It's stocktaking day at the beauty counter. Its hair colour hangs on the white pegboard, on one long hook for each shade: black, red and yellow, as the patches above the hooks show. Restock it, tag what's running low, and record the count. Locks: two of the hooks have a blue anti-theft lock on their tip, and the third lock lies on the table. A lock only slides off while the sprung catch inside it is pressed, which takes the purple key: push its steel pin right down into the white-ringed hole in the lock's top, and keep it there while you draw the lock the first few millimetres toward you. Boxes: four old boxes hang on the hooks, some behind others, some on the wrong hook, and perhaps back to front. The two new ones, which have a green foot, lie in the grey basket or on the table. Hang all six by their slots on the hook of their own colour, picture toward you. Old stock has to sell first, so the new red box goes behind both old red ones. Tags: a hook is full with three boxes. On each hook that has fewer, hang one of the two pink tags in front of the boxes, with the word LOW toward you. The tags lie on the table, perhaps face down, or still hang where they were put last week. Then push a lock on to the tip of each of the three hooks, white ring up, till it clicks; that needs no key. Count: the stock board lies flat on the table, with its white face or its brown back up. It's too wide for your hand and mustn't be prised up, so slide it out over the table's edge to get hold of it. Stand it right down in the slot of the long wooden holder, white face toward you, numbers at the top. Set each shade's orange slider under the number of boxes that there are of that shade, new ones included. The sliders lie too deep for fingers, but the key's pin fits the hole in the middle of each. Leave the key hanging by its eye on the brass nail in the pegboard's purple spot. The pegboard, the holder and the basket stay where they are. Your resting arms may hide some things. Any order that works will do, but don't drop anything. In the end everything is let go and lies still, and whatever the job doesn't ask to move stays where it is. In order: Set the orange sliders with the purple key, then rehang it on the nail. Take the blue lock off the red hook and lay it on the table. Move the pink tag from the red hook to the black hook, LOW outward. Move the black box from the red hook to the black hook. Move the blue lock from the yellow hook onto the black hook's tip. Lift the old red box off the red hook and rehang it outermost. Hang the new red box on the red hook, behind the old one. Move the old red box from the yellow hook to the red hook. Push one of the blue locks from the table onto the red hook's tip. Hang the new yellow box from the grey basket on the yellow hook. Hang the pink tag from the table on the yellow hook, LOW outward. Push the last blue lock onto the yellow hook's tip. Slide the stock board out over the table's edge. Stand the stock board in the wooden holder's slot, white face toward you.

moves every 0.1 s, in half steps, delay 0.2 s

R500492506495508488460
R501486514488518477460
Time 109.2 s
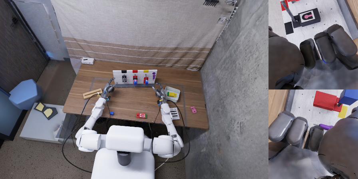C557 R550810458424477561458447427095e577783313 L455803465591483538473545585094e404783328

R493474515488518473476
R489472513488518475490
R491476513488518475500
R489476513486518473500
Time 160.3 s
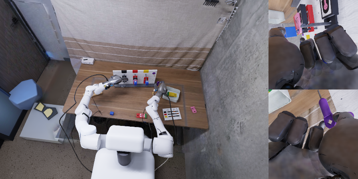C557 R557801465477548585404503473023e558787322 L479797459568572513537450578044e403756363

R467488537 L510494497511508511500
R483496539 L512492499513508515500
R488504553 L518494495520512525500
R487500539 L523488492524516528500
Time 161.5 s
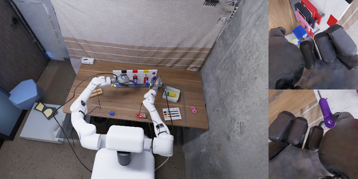C557 R551799477476547585404503471023e554783333 L490795455530589536581457540044e398746365

L526488494524516528500
L528486494524516526500
L529486492524516526500
L527488492524516528500
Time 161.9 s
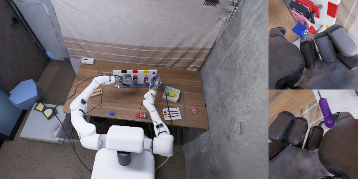C557 R550799477476547585405503471023e554783333 L494794454518587547591467527044e399743367

L529490490524516528500
L527490490522514524500
L525490490520514521500
L519492493515512519500
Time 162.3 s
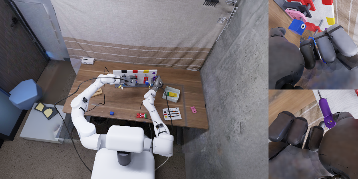C557 R550799477476547585405503471023e554783333 L499792453505579561598484512044e401740370

L518494493515510517500
L518494495515510517500
L519494493515510519500
L516494495509506513500
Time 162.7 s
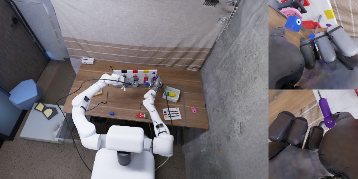C557 R550799477476547585405503471023e554783333 L501792453501573568600494505044e403738371

L510496495504504504500
hold
hold
hold
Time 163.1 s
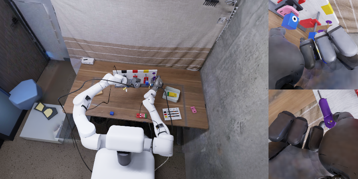C557 R550799477476547585405503471023e554783333 L503791452499570571600500502044e405737373

hold
R500500502
R500500504
R500500506
R501500508
R501500510
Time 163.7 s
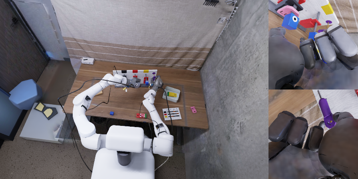C557 R550800478476547585405504470023e553783334 L503791452499570571600500502044e404737372

R501500512
R501500514
R501502514
R501502516
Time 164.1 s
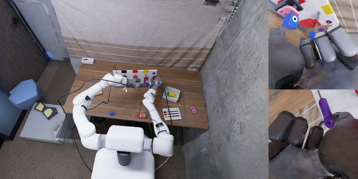C557 R550800480475547585405504470023e553782335 L503791452499570571600500502044e404737372

R501502516
R503502510
R503502510
R503504512
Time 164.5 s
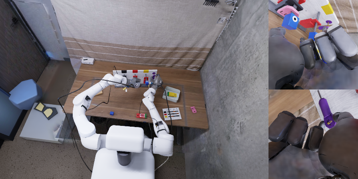C557 R550800483475547585405504470023e552780338 L503791452499570571600500502044e404737372

R501502512
R502502506
hold
hold
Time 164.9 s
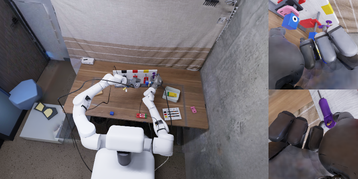C557 R550801485476547585405504470023e552780339 L503791452499570571600500502044e404737372

hold
R500500500500500500521
R500500500500500500521
R500500500500500500515
hold
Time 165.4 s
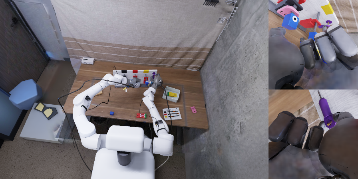C557 R550801485476547585405504470037e552780339 L503791452499570571600500502044e404737372

hold
hold
hold
R504496474 L501520518
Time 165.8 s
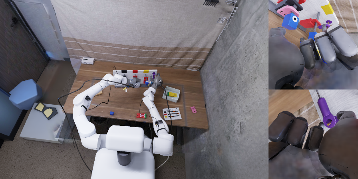C557 R550801485476547585405504470038e552780338 L503791452499570571600500502044e405737373

R506490447 L501540534498498500500
R509492433 L499544534
R505494431 L502534530
R501496458 L502522526
R497502484 L502520522
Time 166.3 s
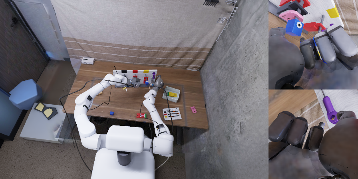C557 R552798474476547585404504471038e555784331 L502798458498571571600500503044e408738374

R498502496 L503510512
R500504496 L502502504
R500504496 L502496502500500500460
R500504498 L502496502500500500460
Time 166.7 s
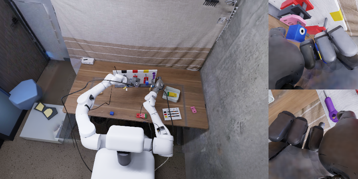C557 R552798472475547585405503471038e556785328 L502801461498571570600500503044e411738374

L502496502500500500480
L502496502500500500480
L502496500500500500480
L501498492
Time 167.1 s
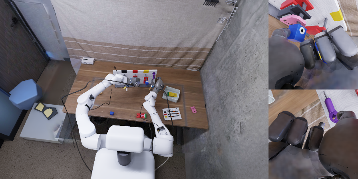C557 R552798472475547585405503470038e556785328 L502801461498571570600500503024e411738374

L501500486
L502500474
L501500466
L501500462
